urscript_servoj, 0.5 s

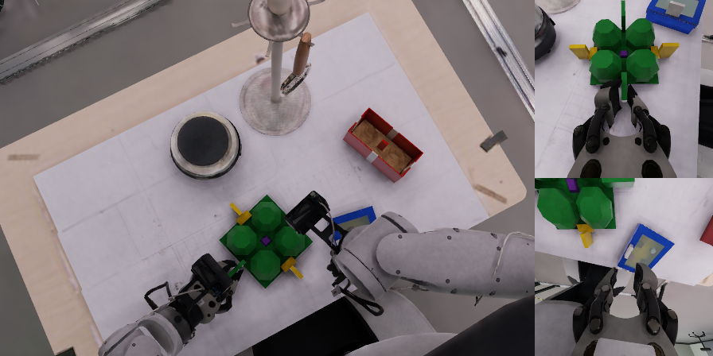R joints -82 -56 38 -118 -73 42 87, 196 -120 98, 7 2 -100, 27 -96 0, 31. L joints 77 -56 -34 -71 86 -26 18, 259 75 23, 23 -81 -53, -96 -28 0, 8. Camera 230 20 1024, 16 -8 -98, -46 -89 0
servoj([-1.4329, -0.9791, 0.6678, -2.0633, -1.2756, 0.7367, 1.5264]) # right
rq_move(190) # right
servoj([1.3396, -0.9711, -0.5979, -1.2407, 1.4979, -0.4484, 0.3104]) # left
rq_move(237) # left

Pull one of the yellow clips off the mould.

servoj([-1.3342, -1.1342, 0.5267, -1.9067, -1.3288, 0.8149, 1.5293]) # right
rq_move(255) # left
